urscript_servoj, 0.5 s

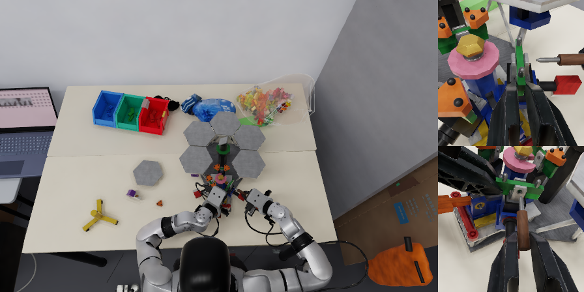R joints -19 -82 15 -22 56 20 24, 304 -131 129, 59 65 -49, 80 -55 23, 9. L joints -59 29 -50 -22 -81 38 52, 318 -60 120, 75 -51 -41, -56 -83 0, 6. Camera -16 -21 1102, 47 -2 -88, -1 -100 1
servoj([-0.3356, -1.4270, 0.2681, -0.3878, 0.9706, 0.3466, 0.4170]) # right
rq_move(225) # right
servoj([-1.0220, 0.5070, -0.8647, -0.3854, -1.4085, 0.6710, 0.9039]) # left
rq_move(237) # left

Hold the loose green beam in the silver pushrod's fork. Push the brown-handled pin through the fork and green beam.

servoj([-0.3847, -1.3964, 0.2956, -0.3846, 0.9623, 0.3827, 0.4132]) # right
rq_move(255) # right
rq_move(255) # left
